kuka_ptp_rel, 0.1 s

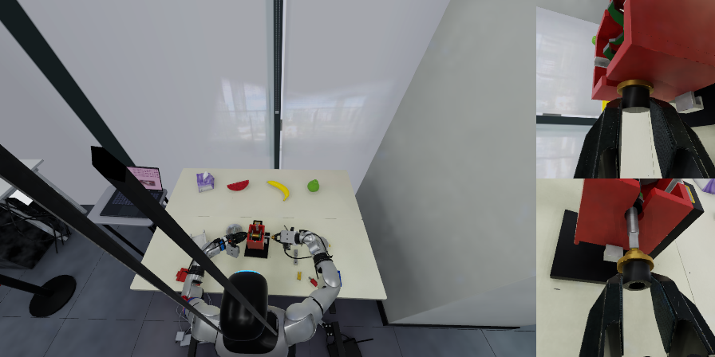R joints -58 -52 49 30 35 -17 56, 354 -81 107, 27 84 -47, 92 -8 38, 19. L joints -39 44 -15 23 21 -44 -33, 363 75 114, 52 -81 -25, -38 4 -92, 19. Camera -76 -66 1005, 67 3 -74, 1 -100 -3

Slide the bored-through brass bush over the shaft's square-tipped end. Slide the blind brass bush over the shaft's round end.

R: PTP_REL {A1 -0.33, A2 0.26, A3 0.16, A4 -0.53, A5 -0.09, A6 0.78, A7 -0.41}
R: GRIP(17.0)
L: GRIP(0.0)
